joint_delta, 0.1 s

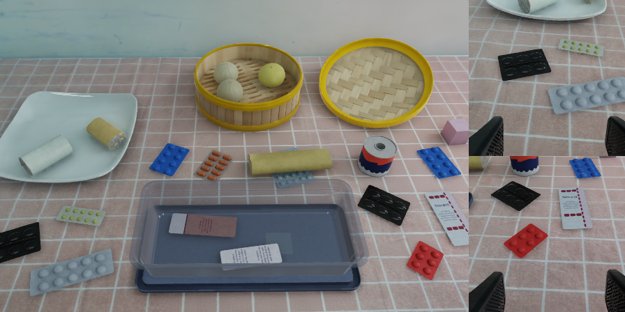R joints 6 4 0 -6 26 7, 171 -293 110, 89 6 -46, 6 -100 0, 60. L joints 2 3 0 4 27 -6, 172 314 106, 88 7 -46, 8 -100 0, 60. Camera 19 40 526, 69 -2 -73, -2 -100 0

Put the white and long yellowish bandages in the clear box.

R548697399491557423499 L492672418508549545498
